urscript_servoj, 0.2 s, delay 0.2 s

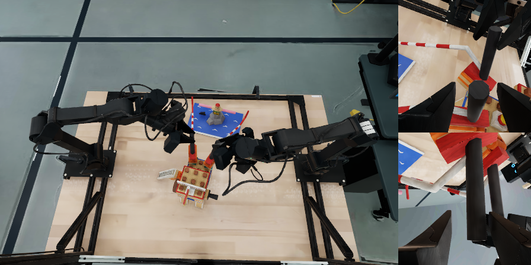R joints 13 85 77 -36 31 -127, 3 -41 278, 37 72 -59, -67 65 37, 31. L joints 14 77 68 -25 21 -13, 27 51 281, -18 -83 -53, -92 -5 38, 38. Camera -307 13 1034, 42 1 -91, 2 -100 0
servoj([0.2246, 1.4802, 1.3449, -0.6217, 0.5435, -2.2169]) # right
rq_move(155) # right
servoj([0.2384, 1.3431, 1.1853, -0.4439, 0.3595, -0.2311]) # left
rq_move(135) # left

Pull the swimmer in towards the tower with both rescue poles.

servoj([0.2278, 1.4815, 1.3466, -0.6203, 0.5447, -2.2188]) # right
rq_move(255) # right
servoj([0.2430, 1.3445, 1.1838, -0.4415, 0.3682, -0.2280]) # left
rq_move(255) # left
